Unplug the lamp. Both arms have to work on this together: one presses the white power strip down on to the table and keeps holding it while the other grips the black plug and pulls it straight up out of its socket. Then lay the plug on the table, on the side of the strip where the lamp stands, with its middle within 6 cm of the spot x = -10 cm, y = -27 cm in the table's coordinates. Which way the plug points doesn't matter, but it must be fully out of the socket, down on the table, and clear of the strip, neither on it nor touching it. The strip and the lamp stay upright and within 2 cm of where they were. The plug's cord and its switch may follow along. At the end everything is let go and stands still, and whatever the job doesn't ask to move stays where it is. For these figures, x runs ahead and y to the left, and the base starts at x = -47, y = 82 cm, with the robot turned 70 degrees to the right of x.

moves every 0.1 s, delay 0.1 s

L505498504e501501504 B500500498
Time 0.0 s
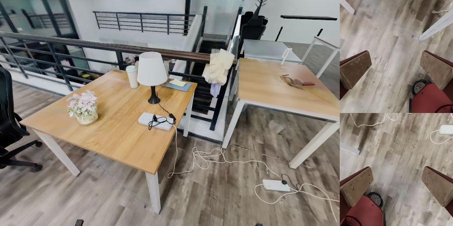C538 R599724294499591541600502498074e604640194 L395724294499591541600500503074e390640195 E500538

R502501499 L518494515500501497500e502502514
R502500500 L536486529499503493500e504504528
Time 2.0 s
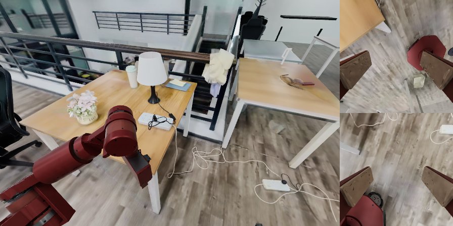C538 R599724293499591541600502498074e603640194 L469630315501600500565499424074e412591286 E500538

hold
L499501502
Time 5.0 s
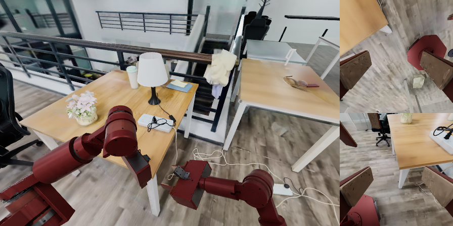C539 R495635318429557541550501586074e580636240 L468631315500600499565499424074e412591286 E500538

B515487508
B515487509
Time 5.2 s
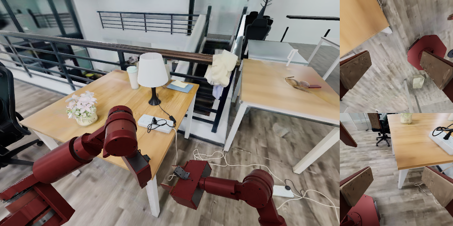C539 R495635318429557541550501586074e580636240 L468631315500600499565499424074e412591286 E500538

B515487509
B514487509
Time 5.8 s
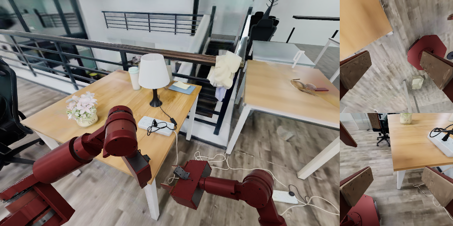C539 R495635318429557541550501586074e580636240 L468631315500600499565499424074e412591286 E500538

B515487508
B515487508
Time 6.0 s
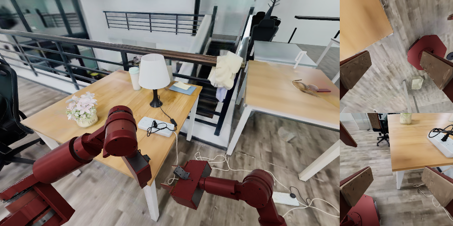C539 R495635318429557541550501586074e580636240 L468631315500600499565499424074e412591286 E500538

B515487508
B514487509
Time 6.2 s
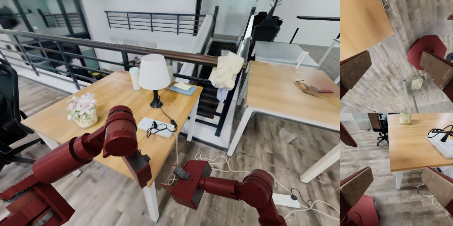C539 R495635318429557541550501586074e580636240 L468631315500600499565499424074e412591286 E500538

B514487509
B514487508
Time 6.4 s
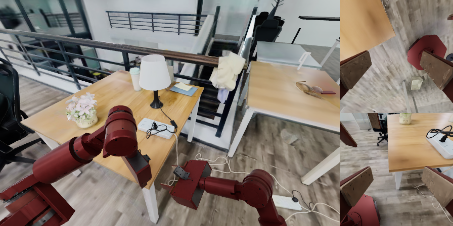C539 R495635318429557541550501586074e580636240 L468631315500600499565499424074e412591286 E500538

B514487508
B514487508
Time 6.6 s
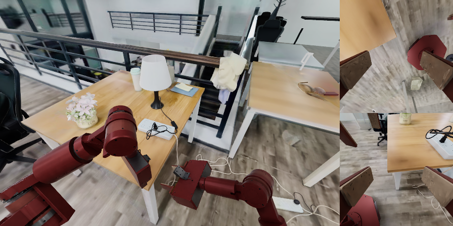C539 R495635318429557541550501586074e580636240 L468631315500600500565499424074e412591286 E500538

B514487508
B514487509
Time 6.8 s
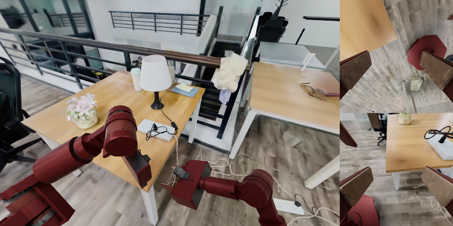C539 R495635318429557541550501586074e580636240 L468631315500600500565499424074e412591286 E500538

B515487509
B515487508
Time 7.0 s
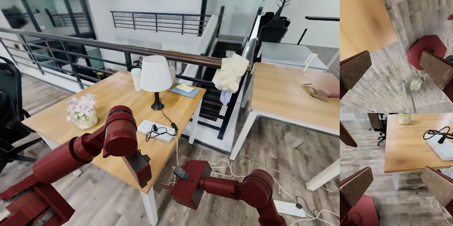C539 R495635318429557541550501586074e580636240 L468631315500600500565499424074e412591286 E500538

B515487508
B514487508
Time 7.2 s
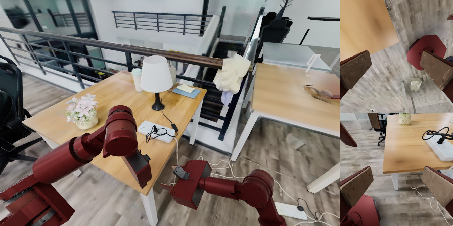C539 R495635318429557541550501586074e580636240 L468631315500600500565499424074e412591286 E500538

B514487508
B514487509
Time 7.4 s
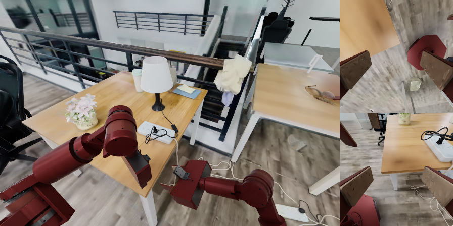C539 R495635318429557541550501586074e580636240 L468631315500600500565499424074e412591286 E500538

B514487509
B514487508
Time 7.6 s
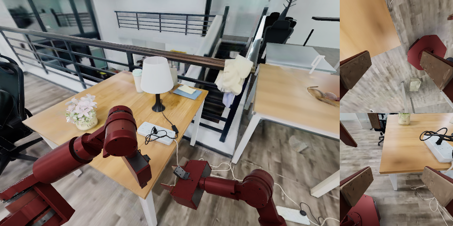C539 R495635318429557541550501586074e580636240 L468631315500600500565499424074e412591286 E500538

B514487508
B514487508
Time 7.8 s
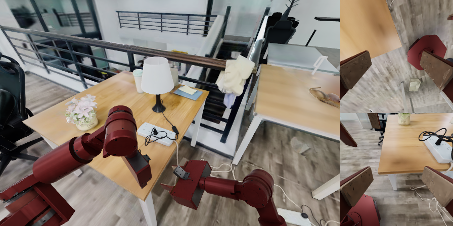C539 R495635318429557541550501586074e580636240 L468631315500600499565499424074e412591286 E500538

B515487508
B515487509
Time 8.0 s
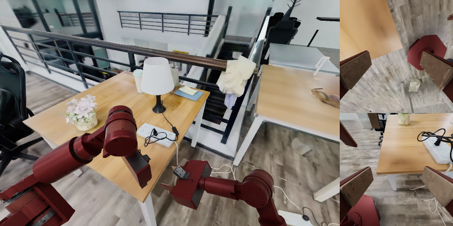C539 R495635318429557541550501586074e580636240 L468631315500600499565499424074e412591286 E500538

B515487509
B514487509
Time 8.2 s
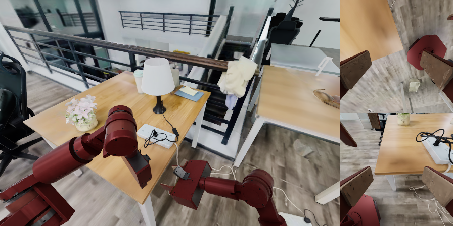C539 R495635318429557541550501586074e580636240 L468631315500600500565499424074e412591286 E500538

B514487508
B514487508
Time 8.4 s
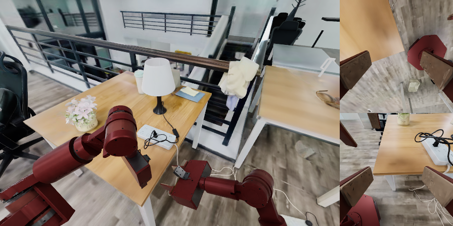C539 R495635318429557541550501586074e580636240 L468631315500600500565499424074e412591286 E500538

B514487508
B514487508
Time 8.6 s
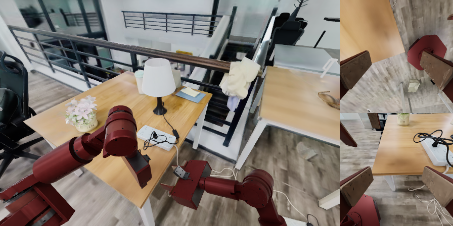C539 R495635318429557541550501586074e580636240 L468631315500600500565499424074e412591286 E500538

B514487508
B514487509
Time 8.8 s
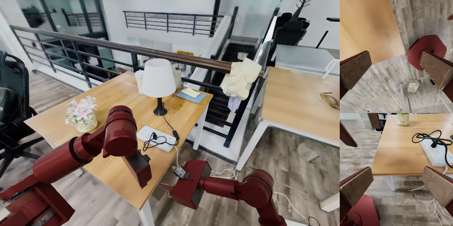C539 R495635318429557541550501586074e580636240 L468631315500600500565499424074e412591286 E500538

B514487509
B514487508
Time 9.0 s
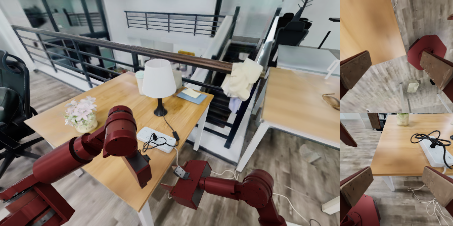C539 R495635318429557541550501586074e580636240 L468631315500600500565499424074e412591286 E500538

B514487509
B514487508
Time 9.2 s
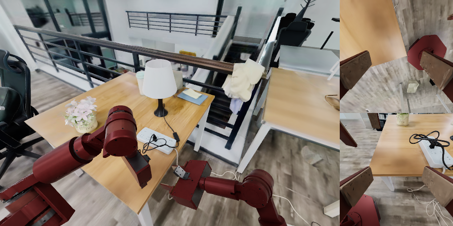C539 R495635318429557541550501586074e580636240 L468631315500600500565499424074e412591286 E500538

B514487508
B515487509
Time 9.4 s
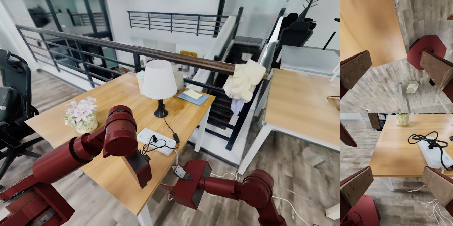C539 R495635318429557541550501586074e580636240 L468631315500600500565499424074e412591286 E500538

B515486508
B515486508
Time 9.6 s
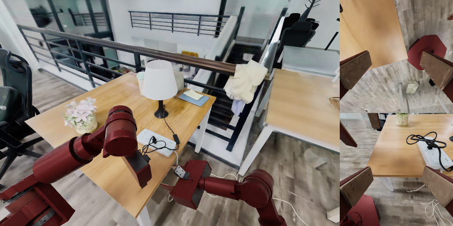C539 R495635318429557541550501586074e580636240 L468631315500600500565499424074e412591286 E500538

B514486509
B514487508
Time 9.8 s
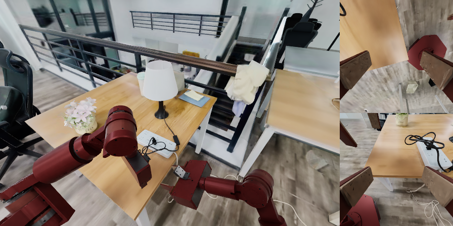C539 R495635318429557541550501586074e580636240 L468631315500600500565499424074e412591286 E500538

B514487508
B514487509
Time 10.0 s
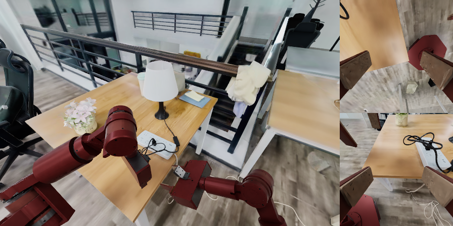C539 R495635318429557541550501586074e580636240 L468631315500600500565499424074e412591286 E500538

B514487509
B514487509
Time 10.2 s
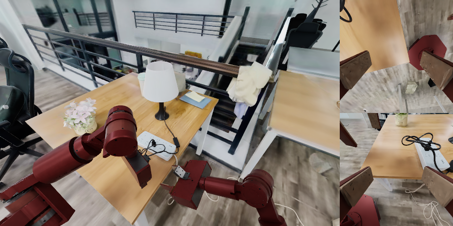C539 R495635318429557541550501586074e580636240 L468631315500600500565499424074e412591286 E500538

B514487508
B514487508
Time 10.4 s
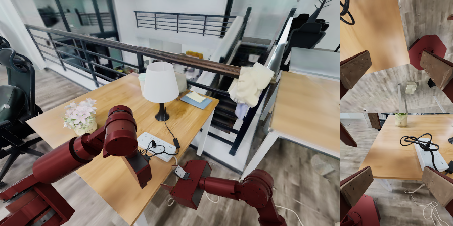C539 R495635318429557541550501586074e580636240 L468631315500600500565499424074e412591286 E500538

B514487508
B514487508
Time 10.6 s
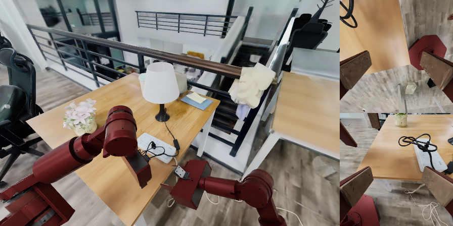C539 R495635318429557541550501586074e580636240 L468631315500600500565499424074e412591286 E500538

B514487508
B514487508
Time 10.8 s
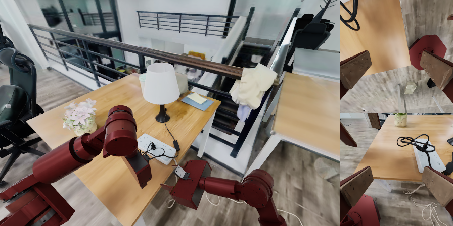C539 R495635318429557541550501586074e580636240 L468631315500600500565499424074e412591286 E500538

B514487509
B514487509
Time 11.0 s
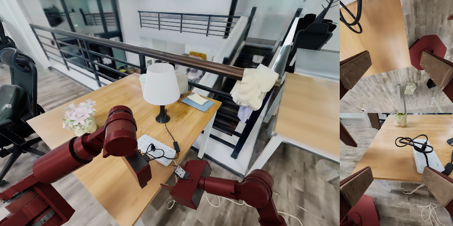C539 R495635318429557541550501586074e580636240 L468631315500600500565499424074e412591286 E500538

B514487509
B514487508
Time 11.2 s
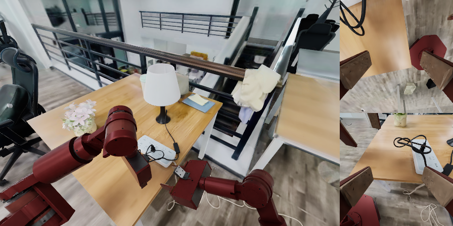C539 R495635318429557541550501586074e580636240 L468631315500600499565499424074e412591286 E500538

B514487508
B514487508
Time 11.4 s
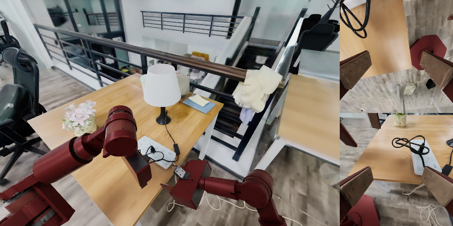C539 R495635318429557541550501586074e580636240 L468631315500600500565499424074e412591286 E500538

B514487508
B514487509
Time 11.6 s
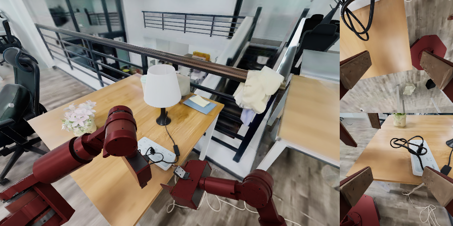C539 R495635318429557541550501586074e580636240 L468631315500600500565499424074e412591286 E500538

B514487508
B514486508
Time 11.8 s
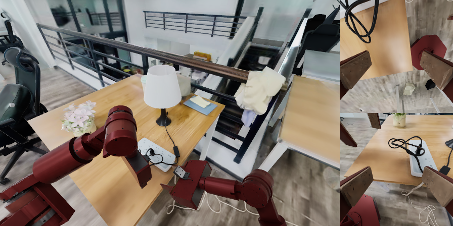C539 R495635318429557541550501586074e580636240 L468631315500600500565499424074e412591286 E500538

B514486509
B514486508
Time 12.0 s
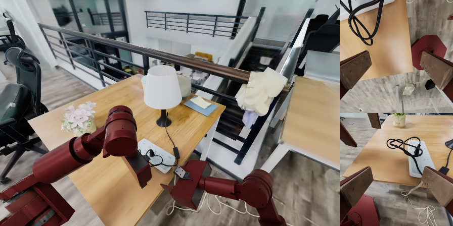C539 R495635318429557541550501586074e580636240 L468631315500600500565499424074e412591286 E500538

B515487508
B515487509
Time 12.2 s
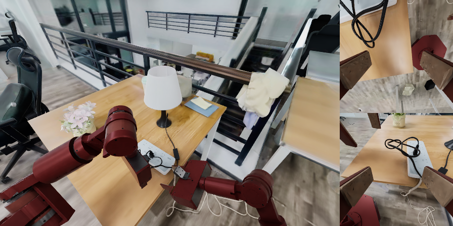C539 R495635318429557541550501586074e580636240 L468631315500600500565499424074e412591286 E500538

B514487509
B514487509
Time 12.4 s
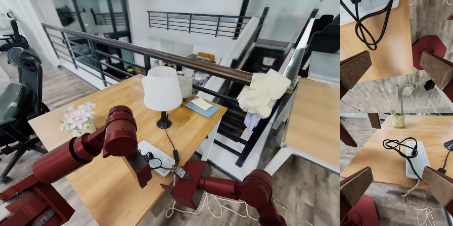C539 R495635318429557541550501586074e580636240 L468631315500600500565499424074e412591286 E500538

B514487508
B514487508
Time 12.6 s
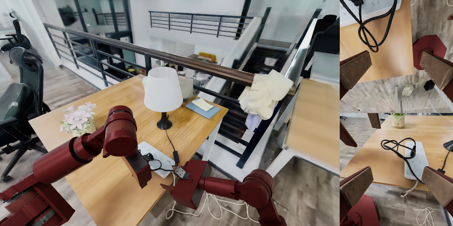C539 R495635318429557541550501586074e580636240 L468631315500600500565499424074e412591286 E500538

B514487508
B514487508
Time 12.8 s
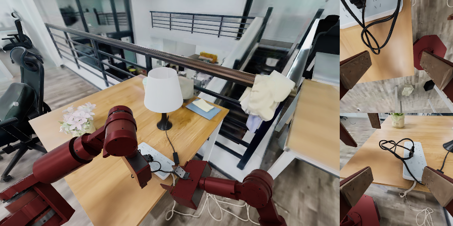C539 R495635318429557541550501586074e580636240 L468631315500600500565499424074e412591286 E500538

B514487508
B514487509
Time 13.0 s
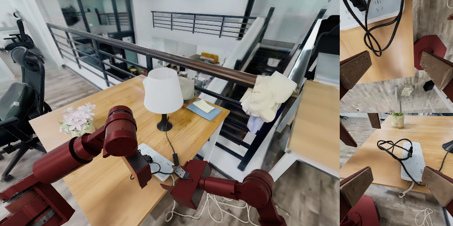C539 R495635318429557541550501586074e580636240 L468631315500600500565499424074e412591286 E500538

B514487509
B514487508
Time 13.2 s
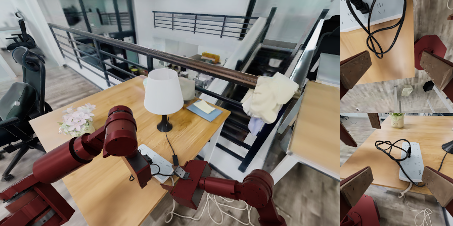C539 R495635318429557541550501586074e580636240 L468631315500600500565499424074e412591286 E500538

B514487509
B514487509
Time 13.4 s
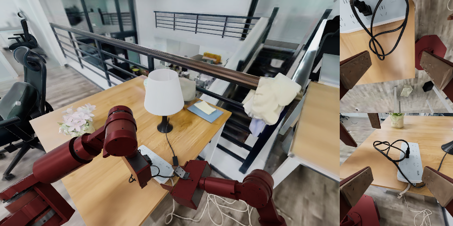C539 R495635318429557541550501586074e580636240 L468631315500600500565499424074e412591286 E500538

B514486508
B514486508
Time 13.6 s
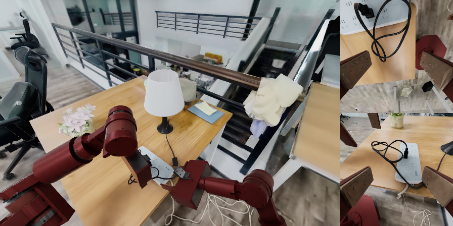C539 R495635318429557541550501586074e580636240 L468631315500600500565499424074e412591286 E500538

B514486508
B514487508
